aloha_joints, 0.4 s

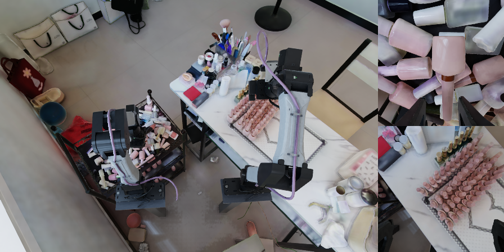R joints -13 74 92 -77 -7 -11, 281 -274 423, 52 0 -86, -1 -100 0, 90. L joints 4 103 43 -32 1 -83, 245 246 79, -3 -1 -100, 100 -5 -3, 29. Camera -176 21 1067, 46 -2 -89, -6 -100 -1
[0.075, 1.797, 0.751, -0.559, 0.011, -1.449, 0.32, -0.227, 1.291, 1.600, -1.348, -0.115, -0.185, 1.00]

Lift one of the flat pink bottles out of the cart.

[0.060, 1.837, 0.728, -0.474, 0.005, -1.453, 0.31, -0.227, 1.291, 1.600, -1.348, -0.115, -0.185, 1.00]
